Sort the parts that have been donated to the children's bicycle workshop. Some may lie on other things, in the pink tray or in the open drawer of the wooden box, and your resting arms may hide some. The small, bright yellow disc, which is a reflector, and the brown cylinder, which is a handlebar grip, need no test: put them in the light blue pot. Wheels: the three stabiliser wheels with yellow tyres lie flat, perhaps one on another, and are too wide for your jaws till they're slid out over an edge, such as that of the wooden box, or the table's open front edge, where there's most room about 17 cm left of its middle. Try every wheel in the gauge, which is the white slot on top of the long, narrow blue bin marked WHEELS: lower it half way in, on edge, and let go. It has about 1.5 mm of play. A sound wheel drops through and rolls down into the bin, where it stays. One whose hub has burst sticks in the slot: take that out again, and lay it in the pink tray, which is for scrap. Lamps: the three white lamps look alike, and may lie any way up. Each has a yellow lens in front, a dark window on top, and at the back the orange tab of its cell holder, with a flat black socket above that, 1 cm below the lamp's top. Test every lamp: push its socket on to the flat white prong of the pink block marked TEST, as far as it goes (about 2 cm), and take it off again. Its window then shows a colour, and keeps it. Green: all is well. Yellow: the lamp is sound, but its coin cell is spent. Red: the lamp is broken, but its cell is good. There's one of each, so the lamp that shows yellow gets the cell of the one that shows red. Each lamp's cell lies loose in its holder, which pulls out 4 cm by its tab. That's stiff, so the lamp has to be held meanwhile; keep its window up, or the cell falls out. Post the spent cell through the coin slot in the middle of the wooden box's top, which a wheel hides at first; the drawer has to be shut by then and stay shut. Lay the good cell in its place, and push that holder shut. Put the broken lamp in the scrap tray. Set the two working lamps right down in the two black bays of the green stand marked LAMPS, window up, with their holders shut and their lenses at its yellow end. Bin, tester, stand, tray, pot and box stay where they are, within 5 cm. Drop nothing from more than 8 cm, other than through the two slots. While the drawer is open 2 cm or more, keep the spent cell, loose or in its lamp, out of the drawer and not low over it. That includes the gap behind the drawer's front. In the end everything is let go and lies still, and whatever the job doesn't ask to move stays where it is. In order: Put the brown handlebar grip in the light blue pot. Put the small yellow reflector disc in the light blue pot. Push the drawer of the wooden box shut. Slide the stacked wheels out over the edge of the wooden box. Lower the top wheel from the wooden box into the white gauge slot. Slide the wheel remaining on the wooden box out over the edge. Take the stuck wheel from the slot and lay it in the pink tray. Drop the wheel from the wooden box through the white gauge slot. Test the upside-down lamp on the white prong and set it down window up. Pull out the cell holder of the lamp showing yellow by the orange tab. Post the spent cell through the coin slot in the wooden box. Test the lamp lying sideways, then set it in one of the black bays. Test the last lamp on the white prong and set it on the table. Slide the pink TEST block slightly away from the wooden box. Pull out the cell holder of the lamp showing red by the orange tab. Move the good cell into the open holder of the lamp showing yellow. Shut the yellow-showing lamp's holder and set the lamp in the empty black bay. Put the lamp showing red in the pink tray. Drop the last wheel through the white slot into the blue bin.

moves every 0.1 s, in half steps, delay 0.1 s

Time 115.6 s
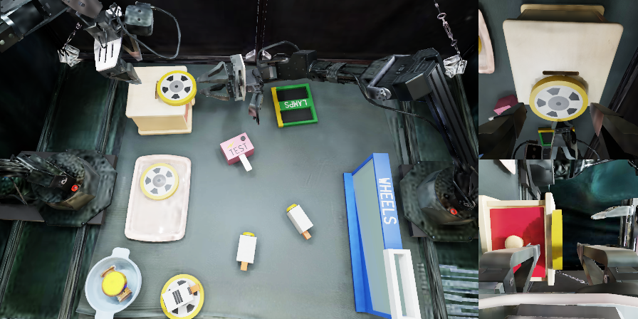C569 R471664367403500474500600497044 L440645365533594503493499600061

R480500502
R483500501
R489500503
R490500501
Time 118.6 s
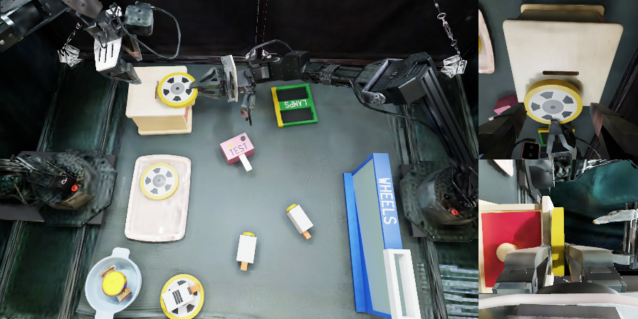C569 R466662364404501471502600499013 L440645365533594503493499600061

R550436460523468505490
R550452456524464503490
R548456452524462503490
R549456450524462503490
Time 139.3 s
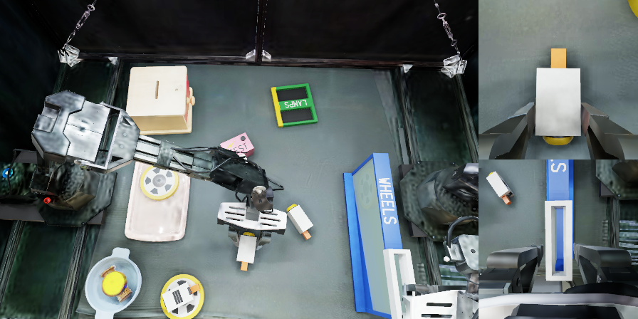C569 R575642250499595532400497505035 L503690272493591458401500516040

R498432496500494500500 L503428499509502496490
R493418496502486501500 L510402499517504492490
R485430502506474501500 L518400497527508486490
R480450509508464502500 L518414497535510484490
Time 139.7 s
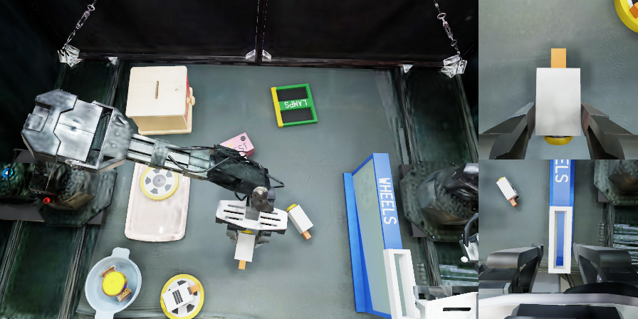C569 R574632250497594534400497500035 L502683272490593465402496517040

R474470512509458501500 L518430494541512483490
R473480514509458501500 L518436497542512481490
R472482516508458502505 L520436498542512481490
R472482516508458502505 L521434501542510481490
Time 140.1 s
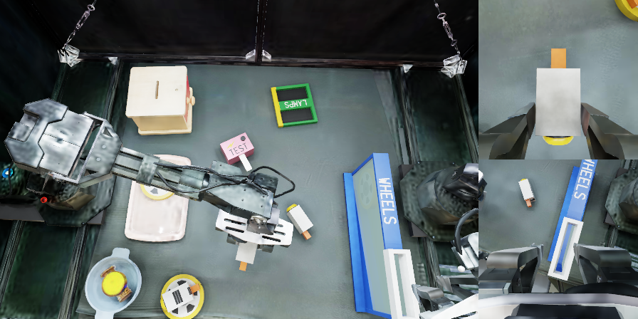C569 R570627252489592538403499474036 L504676271494599489403497524040

R472482518508458502505 L520436503542510481490
R472484518510458504500 L518440502544510482490
R473484521510458504500 L518442502544510482490
R473486521510458504500 L518450502543510484490
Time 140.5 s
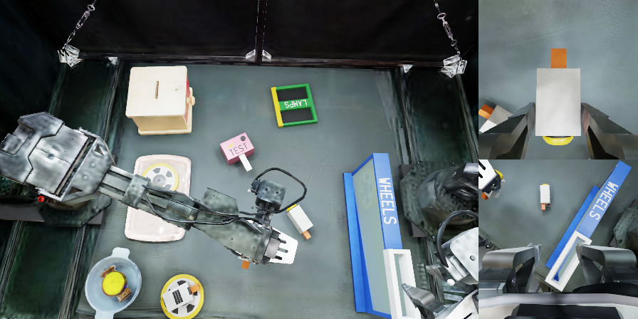C569 R565624254478590539414502448041 L506668271502599515405497531040

R472484523508458502500 L517456503543510487490
R472486523508458502500 L518456504543508487490
R471486524510460504505 L518456502544508485490
R471486524510460504505 L517454503544508485490
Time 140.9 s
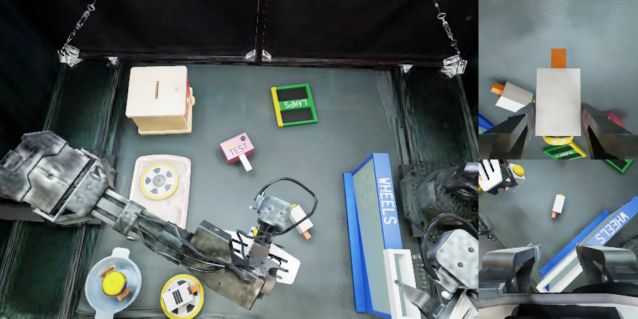C569 R561622257468587537432506427042 L508662271510591540407495537040

R472486523510460504500 L518454502544510485490
R472486523508460502500 L517454503544510485490
R472486523508458502500 L517452503544510485490
R472486523510458504500 L516450500544510485490
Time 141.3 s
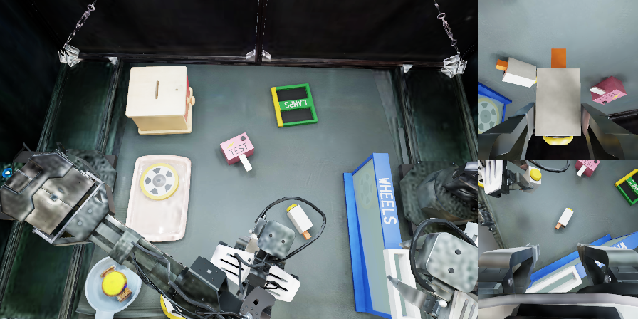C569 R557620260459585532454511412045 L509656270519577561409490541040

R471486520510458504505 L516450500544510485490
R471488520510460504505 L516450500545510483490
R471486520508460502500 L516450500545510483490
R470486522508460502500 L516448500544510485490
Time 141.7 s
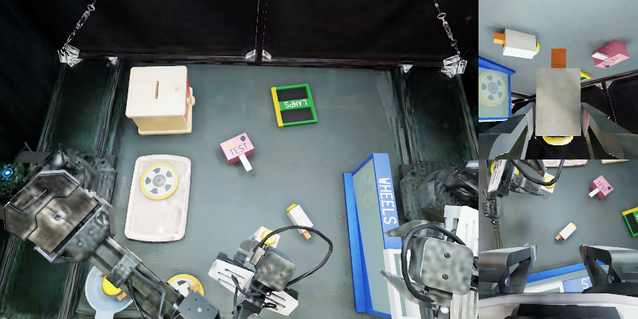C569 R552618263450583525480517404049 L511651270528557577411484544040

R471488520508458502500 L514446499544510485490
R472488518508458502500 L514446499543510484490
R473488517508458502500 L513446498544510482490
R475488518506460501500 L510450499546510486490
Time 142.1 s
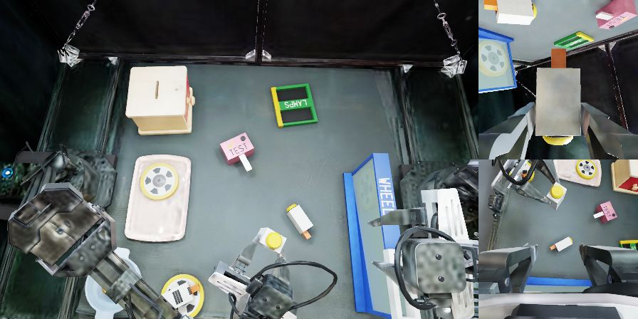C569 R547616266444581517507524403049 L513644269537533587413479545040

R473488517506460501506 L510452499546512486490
R473488517506460501506 L510452499546512486490
R474488515506460501505 L509452496546512486490
R476488513506460501500 L510452495546510486490
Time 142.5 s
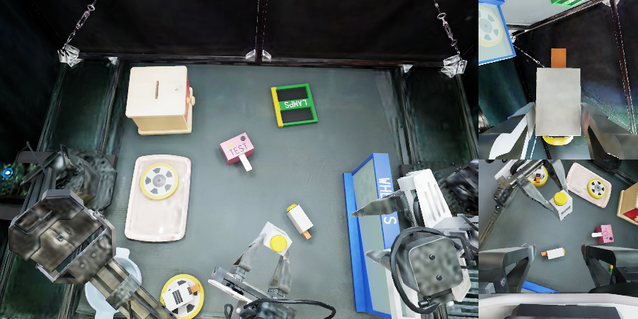C569 R542614269442581507533531411055 L515638269545507589415473545040

R474484515505458503500 L509452494546510486490
R473480514505460503500 L508452495546510486490
R473478514502460504500 L508450495546512486490
R470476510502460504500 L509452494546512486490
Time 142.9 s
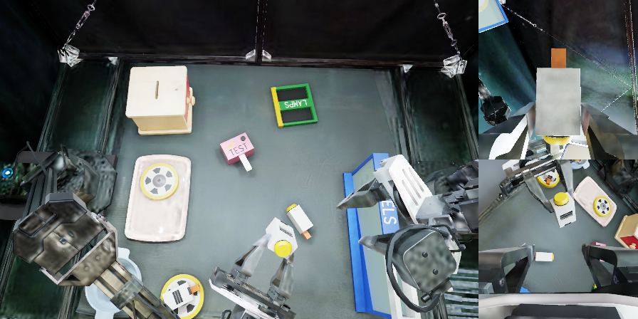C569 R539613273442582497556537426056 L517632267551481584416466543040

R469476509502460504505 L508452495546510486490
R469478509503460502505 L510452499544510485490
R467482508503460502500 L509456501542510486490
R467486508503460502500 L509458501541508487490
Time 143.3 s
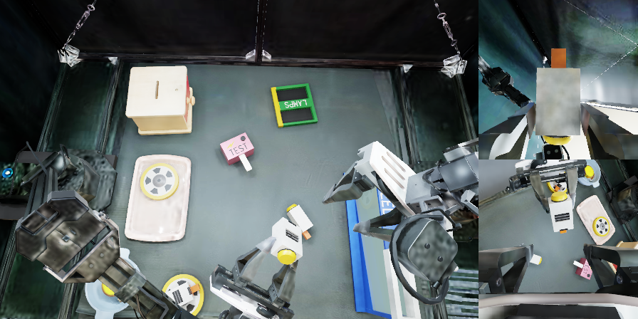C569 R534611275445582487574541446060 L518627265555457571417460539040

R467498501501472503500 L505464503528506489490
R470508496499486502500 L502472504517504492490
R475512492497494501500 L499476502510502492490
R479506492496496502500 L498478503507500493490
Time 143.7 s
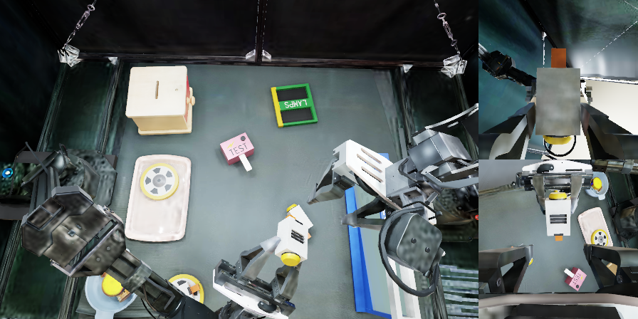C569 R530612276448583481582542460060 L519624265556444561417457536040

R480504495496496502500 L497480505506500494490
R485500498 L499482506
R486502496 L499482509
R487502494 L498482508
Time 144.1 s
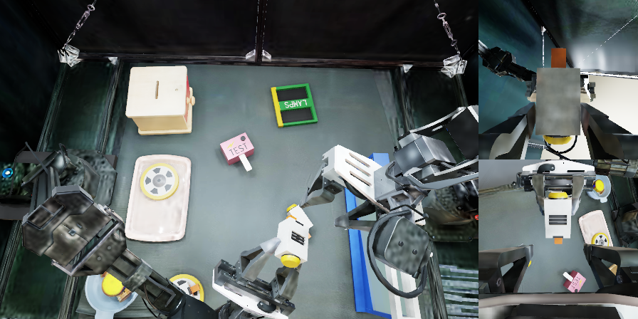C569 R528614276449583479583542462060 L519623264556442559417457536040

R487506494 L499482506
R487510494 L499482506
R491508495 L499482506
R496506495 L499482506
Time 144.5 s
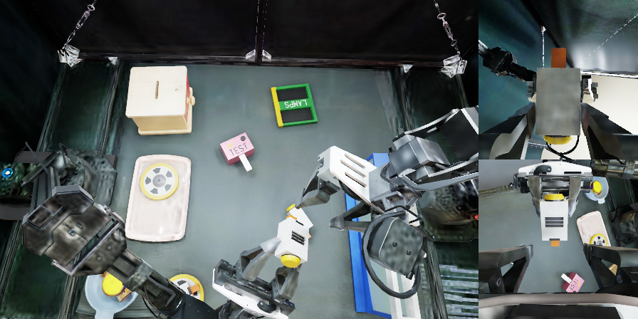C569 R526615275447583479582543462060 L519624264556442559417456535040

R498504496 L499482506
R498504496 L498484508
R498504496 L497486505
R498504496 L496486502
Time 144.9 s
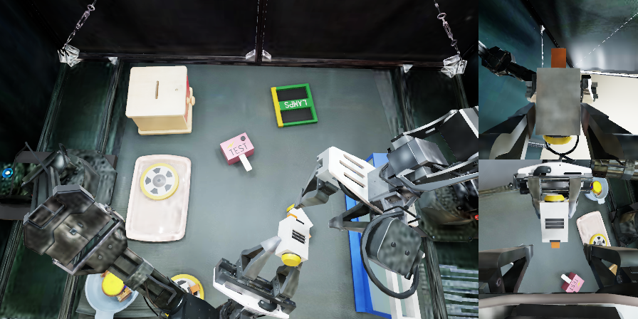C569 R526615275447582479582543462060 L519623265555441559417457535040

R498504496 L497488501
R498504496 L497488501
L497488501
L497488501
